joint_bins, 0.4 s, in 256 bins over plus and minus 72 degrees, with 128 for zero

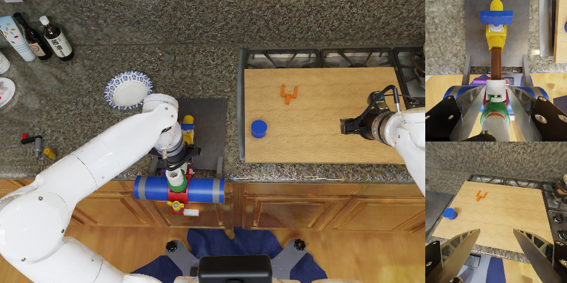R joints 98 -44 -95 -109 135 43 -3, 476 -347 243, 61 8 -79, 13 -99 0, 63. L joints 118 58 -126 -104 165 47 56, 412 158 139, 15 0 -99, -7 -100 -1, 41. Camera -12 0 1031, 49 6 -87, 0 -100 -7

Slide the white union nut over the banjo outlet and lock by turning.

128 128 128 128 128 128 128 189 134 98 124 128 134 133 124 112
